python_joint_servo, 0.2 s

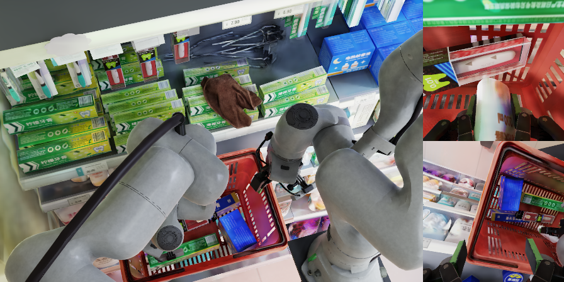R joints 113 -47 -135 -157 -113 153 -115, 273 -213 -76, 2 11 -99, -35 93 9, 84. L joints -50 85 12 -102 148 151 -23, 373 112 -361, 52 5 -85, -8 100 1, 49. Camera -268 113 1250, 47 -14 -87, -28 -96 0
right.servo_j([1.975, -0.813, -2.357, -2.736, -1.975, 2.671, -2.011])
right.gripper.move(0.084)
left.servo_j([-0.875, 1.476, 0.206, -1.786, 2.577, 2.632, -0.406])
left.gripper.move(0.049)

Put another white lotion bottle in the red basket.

left.servo_j([-0.836, 1.511, 0.181, -1.735, 2.625, 2.662, -0.399])
left.gripper.move(0.012)
